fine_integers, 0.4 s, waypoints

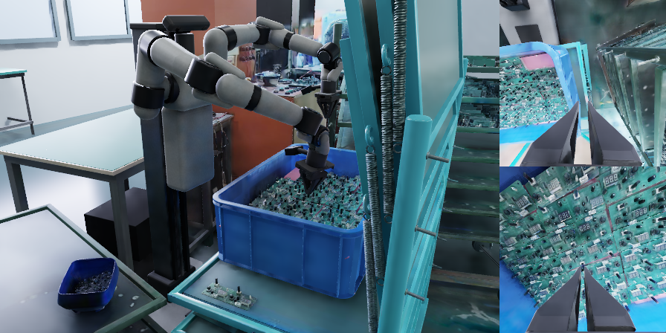R 425 33 187, -19 3 -98, 27 96 -2, 5. L 278 460 313, 1 4 -100, 6 100 4, 14. Camera 916 -975 666, -54 77 -34, 82 57 0
42458,3266,18710,-4059,-29166,-107,492,27822,46028,31258,908,31260,574,1361

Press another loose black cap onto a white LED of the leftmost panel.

42805,1847,19934,-3958,-29308,-23,41,27819,46034,31259,898,31261,570,1358
